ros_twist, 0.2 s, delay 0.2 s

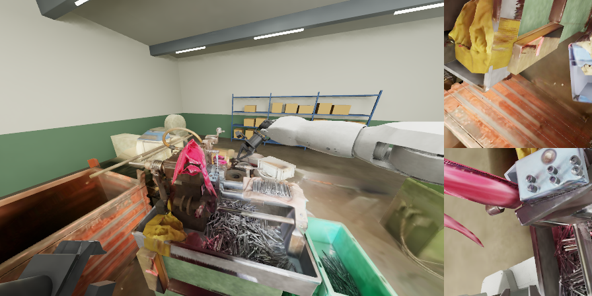R 711 -27 221, -17 68 -71, 79 -33 -51, 11. L 271 314 164, 55 -1 -83, -83 0 -55, 89. Base. Camera 142 58 487, 94 0 -35, 0 -100 0

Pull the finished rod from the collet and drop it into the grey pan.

right_twist: {linear: {x: 0.000, y: 0.000, z: 0.000}, angular: {x: 0.00, y: 0.00, z: 0.00}}
right_gripper: {position: 0.011}
left_twist: {linear: {x: 0.000, y: 0.000, z: 0.000}, angular: {x: 0.00, y: 0.00, z: 0.00}}
left_gripper: {position: 0.089}
cmd_vel: {linear: {x: 0.031, y: -0.039}, angular: {z: 0.04}}
